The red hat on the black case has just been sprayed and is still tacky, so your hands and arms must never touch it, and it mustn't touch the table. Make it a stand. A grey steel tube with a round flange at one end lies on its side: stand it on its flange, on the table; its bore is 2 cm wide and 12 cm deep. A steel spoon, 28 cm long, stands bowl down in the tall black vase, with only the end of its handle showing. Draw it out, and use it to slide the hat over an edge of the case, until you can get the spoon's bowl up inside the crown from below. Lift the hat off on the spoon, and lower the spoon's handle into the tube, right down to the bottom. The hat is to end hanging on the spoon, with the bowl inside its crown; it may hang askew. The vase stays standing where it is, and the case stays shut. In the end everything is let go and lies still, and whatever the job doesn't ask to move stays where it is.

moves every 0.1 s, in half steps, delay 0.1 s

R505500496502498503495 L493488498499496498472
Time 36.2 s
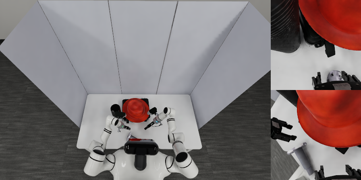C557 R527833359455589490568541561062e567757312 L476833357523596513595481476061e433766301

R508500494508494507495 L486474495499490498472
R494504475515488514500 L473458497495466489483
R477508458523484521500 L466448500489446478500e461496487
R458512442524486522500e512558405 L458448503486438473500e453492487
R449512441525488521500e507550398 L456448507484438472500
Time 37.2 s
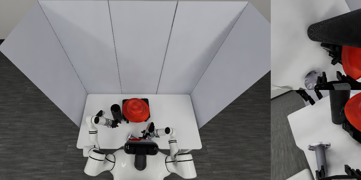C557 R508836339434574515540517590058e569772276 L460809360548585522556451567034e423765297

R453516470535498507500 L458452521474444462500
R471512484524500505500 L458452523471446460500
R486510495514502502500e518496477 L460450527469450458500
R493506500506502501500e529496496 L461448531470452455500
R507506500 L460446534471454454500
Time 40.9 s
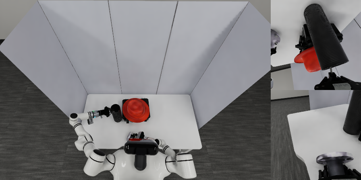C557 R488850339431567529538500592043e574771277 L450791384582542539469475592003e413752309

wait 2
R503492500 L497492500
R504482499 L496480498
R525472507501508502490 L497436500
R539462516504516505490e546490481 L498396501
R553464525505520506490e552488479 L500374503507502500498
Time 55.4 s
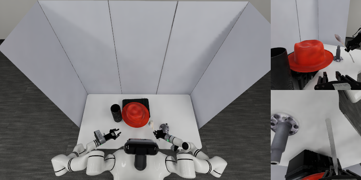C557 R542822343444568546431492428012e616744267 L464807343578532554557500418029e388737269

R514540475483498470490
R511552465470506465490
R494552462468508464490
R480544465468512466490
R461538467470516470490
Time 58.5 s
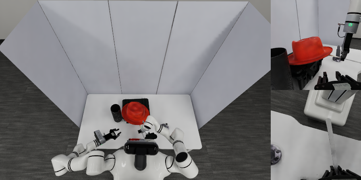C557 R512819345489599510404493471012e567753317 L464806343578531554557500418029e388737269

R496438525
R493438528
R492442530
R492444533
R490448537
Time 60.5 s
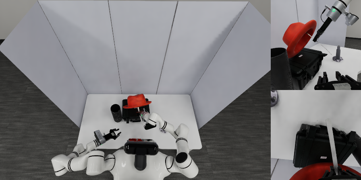C557 R506799385473578557406492467012e576748319 L464806343578531554557500418029e388737269

R509474523524500510490
R517466520524502510490
R525468511523506508490
R535472504522508506490
R544478493518510504490
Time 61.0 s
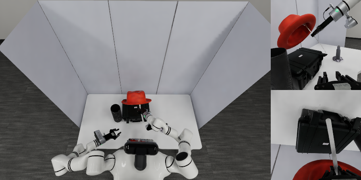C557 R511791389469562572406491467012e583754310 L464806343578531554557500417029e388737269

R552480487518512504490e522540435
R554484483520514503490e519542424
R552488479518514504490
R552484479516514505490
R557482483518516504490
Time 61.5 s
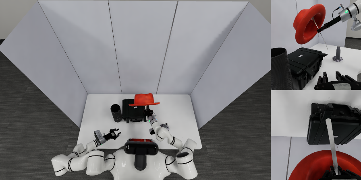C557 R523786385476548584403493477012e589762294 L464806343578531554557500417029e388737269

R559482482518514504490
R557484480518514504490
R560490481516514501490e511510413
R562494480514512502490
R561498478512510503490
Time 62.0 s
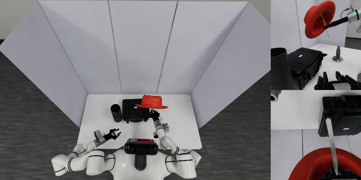C557 R539783379486533593401492488012e593764272 L464806343578531554557500417029e388737269

R564504476510510500490
R566506474510508500490
R566508474510508500490e493486406
R567510473509508499490e480486405
R563510471508510501490
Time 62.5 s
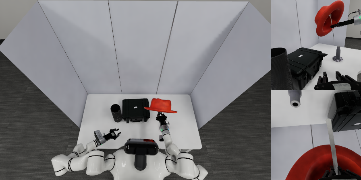C557 R554783374492524597401491494012e593762253 L464806343578531554557500417029e388737269

R562508472510508500490
R562508472510508500490
R554516475506508498490
R545520477505506496490
R533518484505504496490
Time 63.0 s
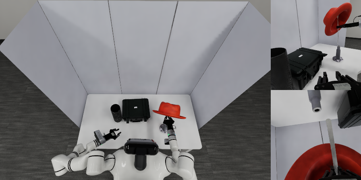C557 R569786368498516599401487500012e587759238 L464806343578531554557500417029e388737269

R525516490504502492490
R515508497
R512502499503502498490
R506500498
hold
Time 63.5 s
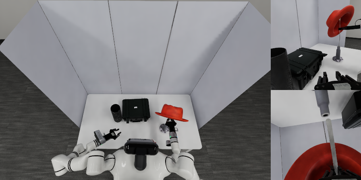C557 R572789367500514599401489501012e590757239 L464806343578531554557500417029e388737269

hold
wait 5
R501504502
R501508502499500498490
R501516502
R501522502
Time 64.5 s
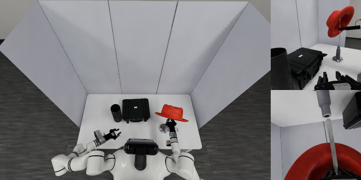C557 R572790367500514599401490502012e591757240 L464806343578531554557500417029e388737269

R501526502
R501528502
R500534503
R501540504500498497490
R501546504
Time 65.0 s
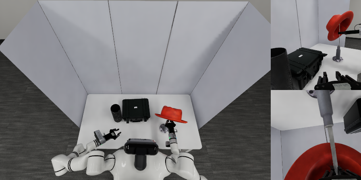C557 R572799367500515599401490501012e593759245 L464806343578531554557500417029e388737269

R500550503
R498550504503500498490
R498548504
R498548504
R497548502
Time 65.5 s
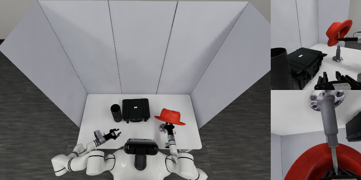C557 R573813367500514599400491501012e592763254 L464806343578531554557500417029e388737269

R495540504
R495532504503500498490e488514538
R495524504e490512534
R501518504
R500512503
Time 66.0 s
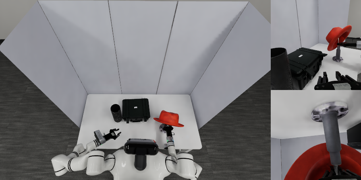C557 R572821367500512599400492501012e590766261 L464806343578531554557500417029e388737269

R497510502
R496506501
R497506500
R499506498
R499506498
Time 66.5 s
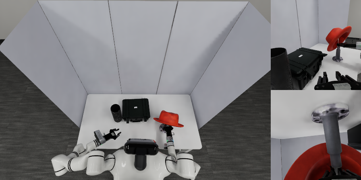C557 R572822368500511599400492501012e588767263 L464806343578531554557500417029e388737269

R499506498
R499506498
R499504498
R499504498
R499504498
R499504498
R499504498
R502504499
hold
R502504499497500500514
R502504499497500500513
R502502499500500500510
R506496501
R500496503
R497494502
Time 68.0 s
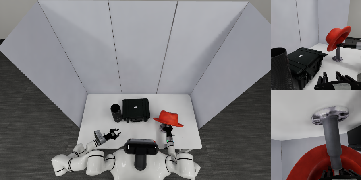C557 R572823367500513599400492501023e588767263 L464806343578531554557500417029e388737269

R497494502
R498496501
hold
R500494490
R499494478
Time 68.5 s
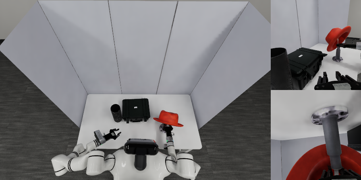C557 R572822367499512599400492500024e589766261 L464806343578531554557500417029e388737269

R503490456
R505484439
R508478422
R508472412
R508470412e527464448
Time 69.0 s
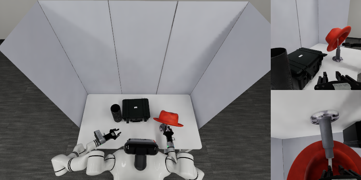C557 R571817351499512599400492500024e591762251 L464806343578531554557500417029e388737269

R510472416e524464455
R516478441
R509488461
R504494482
R502498493
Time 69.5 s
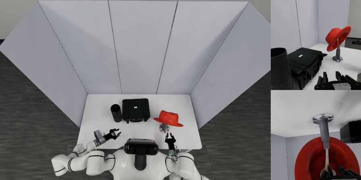C557 R572813338499512599400492500024e595757242 L464806343578531554557500417029e388737269

hold
hold
hold
hold
hold
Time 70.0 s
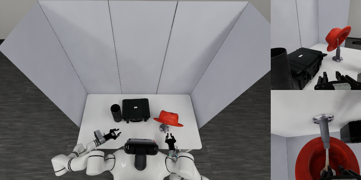C557 R572813338500512599400492501024e595756242 L464806343578531554557500417029e388737269

hold
hold
hold
hold
hold
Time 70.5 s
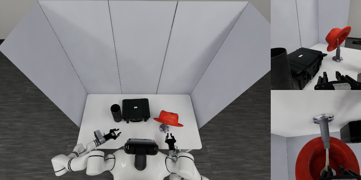C557 R572813338500512599400492501024e595756242 L464806343578531554557500417029e388737269

hold
hold
hold
hold
hold
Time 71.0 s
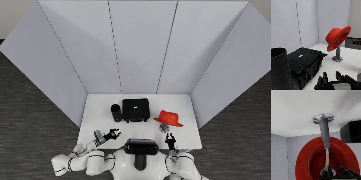C557 R572813338500512599400492501024e595756242 L464806343578531554557500417029e388737269

done
